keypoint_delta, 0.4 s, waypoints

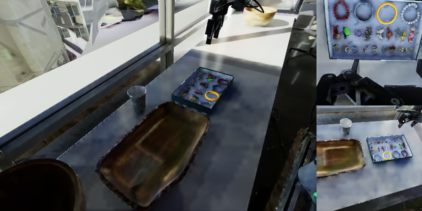R 235 299 783, -4 100 0, -56 -2 -83, 88. Camera 574, -3 66 75, 100 4 0

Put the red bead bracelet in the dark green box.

R483498482511497495511502506
